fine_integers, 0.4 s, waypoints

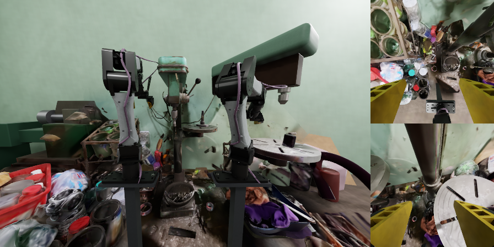R 267 -398 582, 76 -21 -62, -27 -96 -1, 76. L 276 272 680, 46 2 -89, 3 -100 -1, 94. Camera -416 2 655, 99 0 -12, 0 -100 0
26726,-39816,58190,27075,-3830,13095,7614,27620,27167,67960,-30359,-397,-7395,9440

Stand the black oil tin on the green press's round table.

16244,-52199,54676,26077,-5996,12717,8100,27623,27166,67964,-30360,-398,-7398,9440
